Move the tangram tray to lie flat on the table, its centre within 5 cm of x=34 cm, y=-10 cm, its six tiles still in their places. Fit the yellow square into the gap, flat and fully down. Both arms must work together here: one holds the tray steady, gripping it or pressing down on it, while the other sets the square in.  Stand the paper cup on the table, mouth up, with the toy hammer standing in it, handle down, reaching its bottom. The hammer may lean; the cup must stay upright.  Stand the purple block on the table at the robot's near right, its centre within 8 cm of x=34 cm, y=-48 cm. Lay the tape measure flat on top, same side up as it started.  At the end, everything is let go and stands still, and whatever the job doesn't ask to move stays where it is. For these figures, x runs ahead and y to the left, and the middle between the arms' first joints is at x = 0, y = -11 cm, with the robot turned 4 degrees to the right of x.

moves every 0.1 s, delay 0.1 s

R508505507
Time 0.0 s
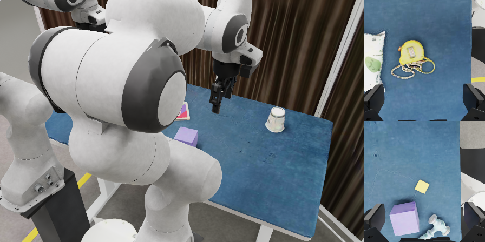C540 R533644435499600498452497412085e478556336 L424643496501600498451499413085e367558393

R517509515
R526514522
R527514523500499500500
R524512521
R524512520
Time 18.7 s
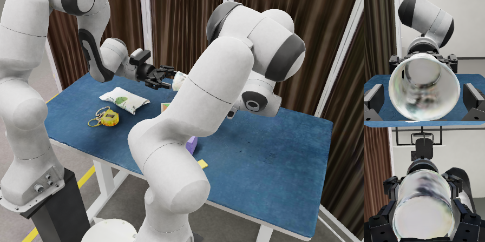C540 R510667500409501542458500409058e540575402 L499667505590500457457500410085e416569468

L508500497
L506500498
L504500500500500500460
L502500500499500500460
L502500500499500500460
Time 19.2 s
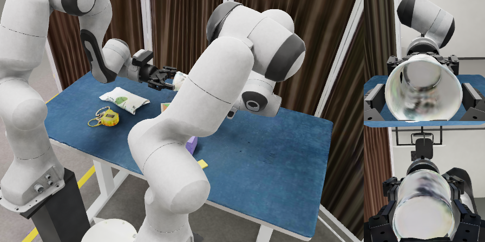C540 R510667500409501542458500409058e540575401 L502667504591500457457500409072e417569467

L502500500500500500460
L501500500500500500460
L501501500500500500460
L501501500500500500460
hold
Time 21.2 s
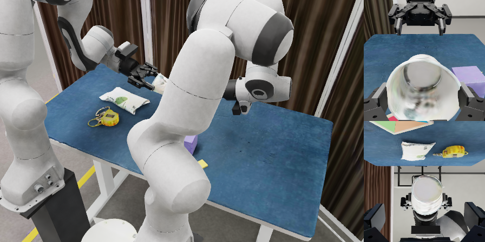C540 R517669492415535540458502409085e527563394 L477672509586534461458500409070e405559458

R499506488495500489500 L467505502505501512490
R499506487496500489500 L467505503505501511490
R497504487496500489500 L467504503504500511490
R498506486495500488500 L466507503505500512490
R496506486495500488500 L467505503506500512490
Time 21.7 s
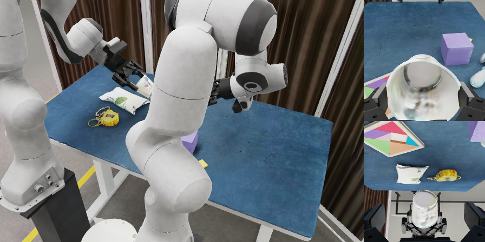C540 R516672486424554536460504409085e517557390 L460675511576554464458500409070e397555452

R495505487495500489500 L467504502505500511490
R496507486495500489500 L465506503505500512490
R497507486495499489500 L467506503505500511490
R496506486495499488500 L467505503505500511490
R495506486495500488500 L466506502505500512490
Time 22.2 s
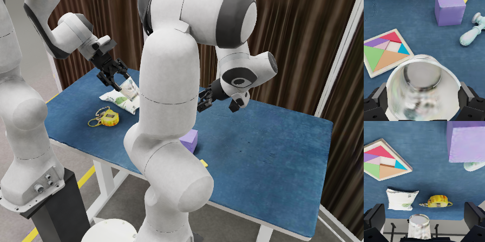C540 R514675479437571529462504408085e506553384 L444678514564571470458500409070e390552446

R495507486495500489500 L467506503505500512490
R495508487495500489500 L467505503505500511490
R496508488495500488500 L465506504506500512490
R495508487495500489500 L466506504505500512490
R495507487495500489500 L467506503505500512490
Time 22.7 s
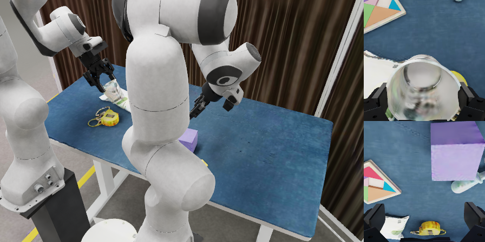C540 R511679472453585522463504407085e496551379 L426682516547586478458500409070e384551441

R497508488495499488500 L466507503505500512490
R497508489495499489500 L468507503506500511490
R495508490494500489500 L468507502506500511490
R498508490494500488500 L466508504506500512490
R498508491495500488500 L469508504505500512490
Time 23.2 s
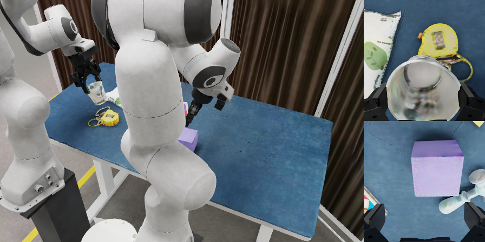C540 R509684467471595513466502406085e490550376 L409686519528595487457500410070e381550438

R497509492495500489500 L469507504505500511490
R499509493495499488500 L468508504506500512490
R499509495495499489500 L469509503505500511490
R500509497495500490500 L475511502504500510490
R502508498496500491500 L481511503504500508490
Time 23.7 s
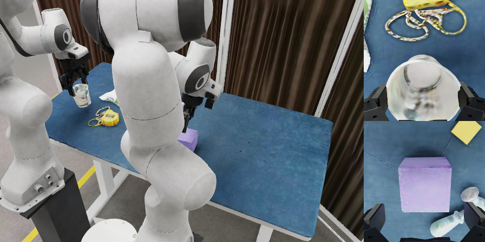C540 R507688463490599504468501405085e487550376 L394691521509599495457499410070e380550438

R502507499496500491500 L484512503504500507490
R501506499497500493500 L486509501503500506490
R501504499498500496500 L491504501502500504490
R501502501 L496505501
L499507501
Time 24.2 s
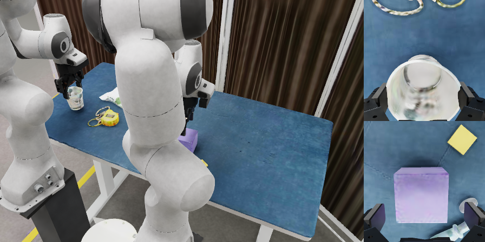C540 R508690462500600500469500405085e487550378 L388695522501600499457500410070e382551441

L499510500
L499508501
L500507501
L500507501501500501490
L500505500
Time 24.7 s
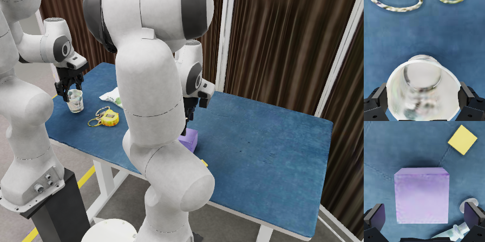C540 R508690463500600500468500405085e487550378 L387699522500600499457500409070e384551444

L501502500
hold
hold
hold
R500511500 L500500499500500500515
R500521501500501500500 L500500499500500500515
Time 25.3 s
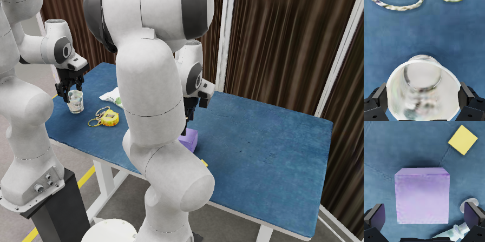C540 R508691463500600500468500405085e490551380 L387699522500600500457500409070e384552445

R500529501 L500499499500500500515
R501527501 L500498500500500500509
R501522500 L500488500
R501520500 L500478500
R501512500500500499460 L501471499
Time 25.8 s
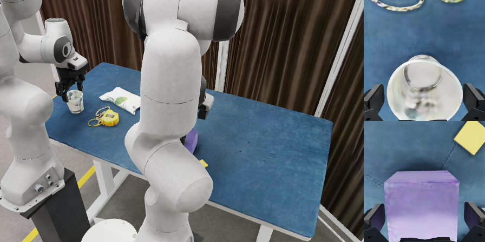C540 R507704463500600500468500405085e503553389 L388696522500600500457500410085e383551442

R500504501500500499460 L501475498
R500498501500500499460 L502481499
R501499499500500499460 L502485499
R501500498499500500460 L501490500
R501500499500500500460 L502492499
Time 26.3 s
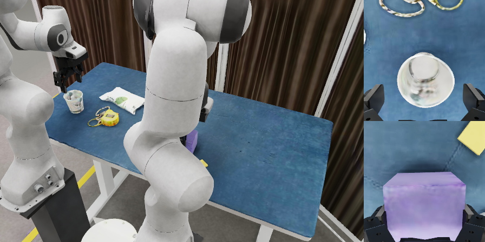C540 R507705463500600500468500405067e506555391 L389686522500600500457500409085e378550432

R501500499500500500460 L503493499
L503491499
L502491499
L501492499
R500501499 L502492499
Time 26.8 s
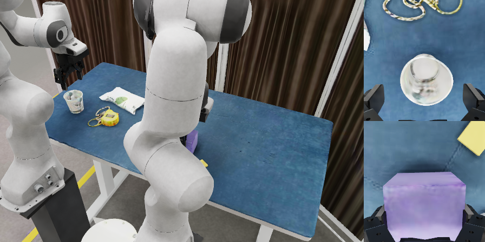C540 R508705463500600500468500405067e506555391 L390683522500600499457500410085e376550429

L501494499
L500497499
hold
hold
hold
R502488499 L513501497501502501500
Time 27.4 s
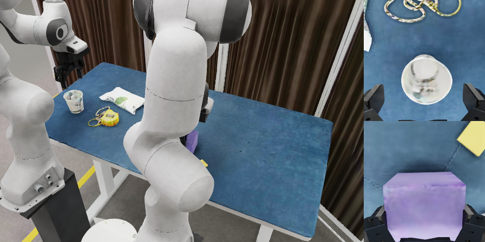C540 R508706463500600500468500405067e504554389 L391682521500600499457499409085e376549428

R504476498 L527502494502505501500
R515473491499501499490 L537503490503506501500
R522482485 L535503489503506502500
R528491482500502501490 L532502490502506502500
R520494489 L523501494501503501500
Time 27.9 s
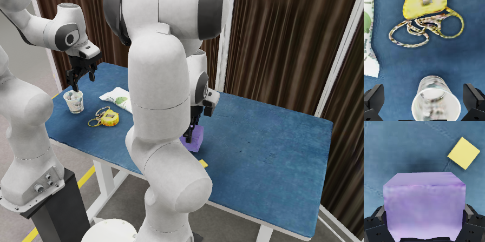C540 R516697458500600500465500406067e494551382 L406683517497600503448501415085e378549427

R519493490 L523501493501503501500
R521495487500501500490 L526503491502505501500
R531495482 L536504486503507502500
R522496487 L525503490502504501500
R519497489499501500490 L521503492501504501500
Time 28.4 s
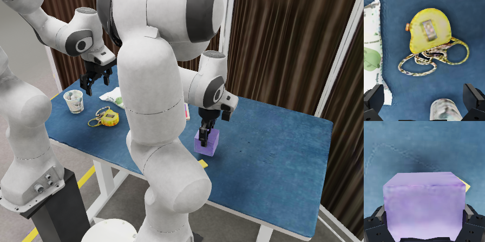C540 R528695452500600500464500407067e492550379 L420684511495600507441503419085e380549426

R523498487 L525503490501505501500
R533498481500502500490 L535504484502506502500
R522498487 L524503488502504501500
R519499489 L520503490502504501500
R522499488500501499490 L523504487502505501500
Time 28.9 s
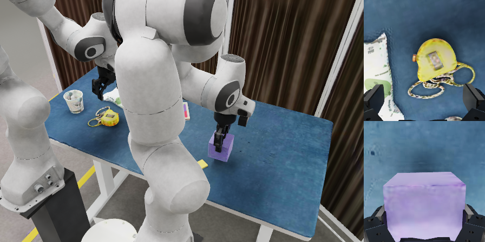C540 R539694446500600500462500408067e494550378 L432685506494599510434503425085e383549427

R533500482 L534504480502506502500
R523501487 L524503486501504501500
R519503490500501501490 L519503489501504501500
R522503489 L522503486502505502500
R532504484500501500490 L532505478502507502500
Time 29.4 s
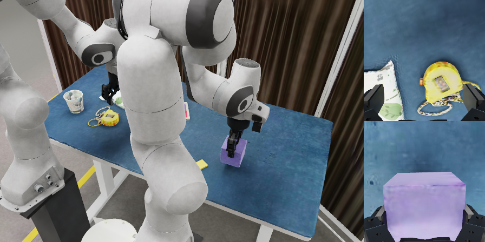C540 R551695438500600500459500409067e498550378 L445686497492599514427504432085e386549427

R522504489 L523503484502504501500
R513505494 L517503487501503501500
R510506495500501500490 L520503483502505502500
R516509492 L530505474502506502500
R512507495 L521504482502504502500
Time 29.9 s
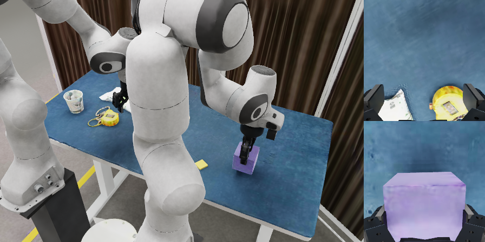C540 R560699433500600500457500409067e504551378 L458688486491598518420504440085e391549427

R505502500 L516503485501504501500
R500498502 L518503481502505501500
R499498500 L526505471502506502500
L519504480501504502500
L516503484501504502500
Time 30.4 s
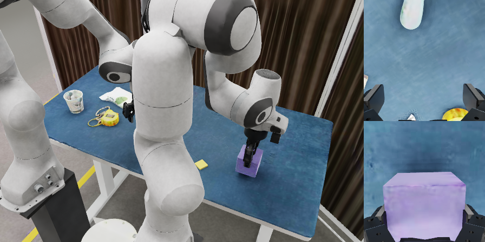C540 R562700433500600500458500409067e507552379 L467690475490597522415503447085e395550428

L517503480502505501500
L522505469502506502500
L516504478501504501500
L513504483501504501500
L515505478502505502500
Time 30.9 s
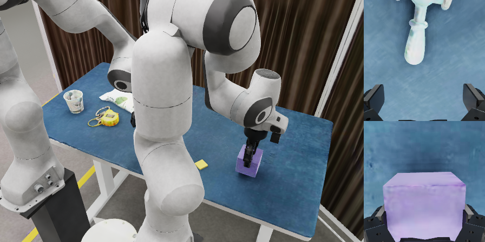C540 R562699433500600500458500409067e507551379 L475691466490596525411502455085e400551428

L520506466502506502500
L515503477502504502500
L511504482502504501500
L511506480502505501500
L514507472501505501500
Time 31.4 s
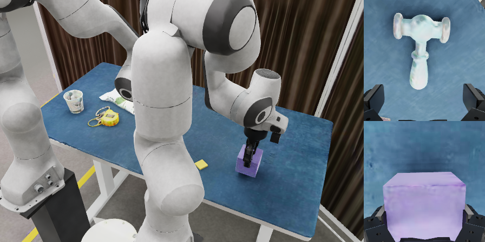C540 R562699433500600500458500409067e507551379 L482694452490595530407502464085e405552429

L511504478501503502500
L507502491
L505504492501502501500
L504505490
L504505490501502500500
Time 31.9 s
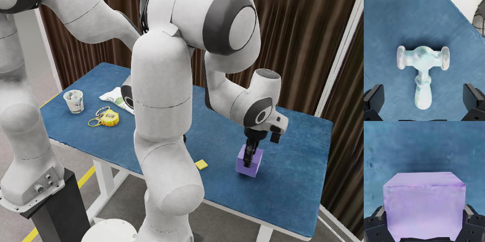C540 R562699433500600500458500409067e507551379 L486696444490594531405500468085e410553430

L505503492
L504503494501501501500
L503503493
L504503493500501501500
L503503494
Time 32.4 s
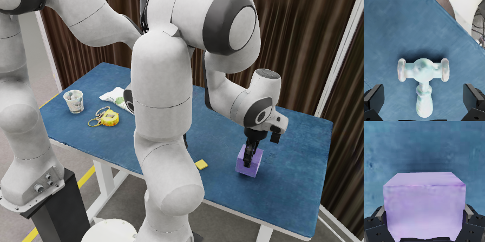C540 R562699433500600500458500409067e507551379 L487697441490594533404500470085e412554430

L502502498
hold
hold
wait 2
R500506500 L499510503
R500512500 L498519506501499500500
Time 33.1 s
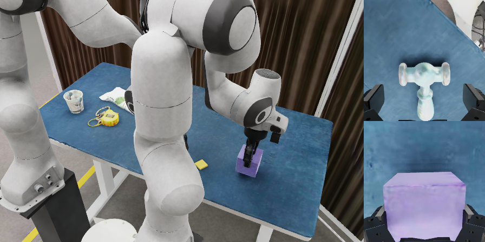C540 R561699433500600500458500409067e508552379 L487698440489594533404499471085e414555431

R501517501 L497525508
R502517501 L499522507500499499500
R502510501 L501511505
R502504501 L500509503
L500509503
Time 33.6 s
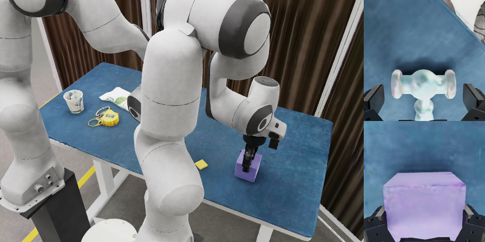C540 R562705433500600500458500409067e514553381 L486707444489594533405500469085e420558436

L499512503
L500508502
L501504501
L501504501
L500507502
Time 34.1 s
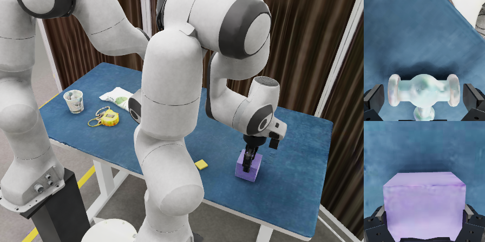C540 R562705433500600500458500409067e514553381 L486711445489594533405500469085e423560438

L499509502
L500506501
L501502500500500500460
L501500500500500500460
L500501500500500500460
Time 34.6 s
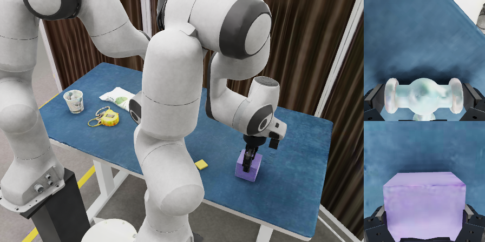C540 R562705433500600500458500409067e514554381 L486714446489594533405500469072e425561439

L499502500499500500460
L499502500499500500460
L499502500499500500460
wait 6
L499489500
L499475500
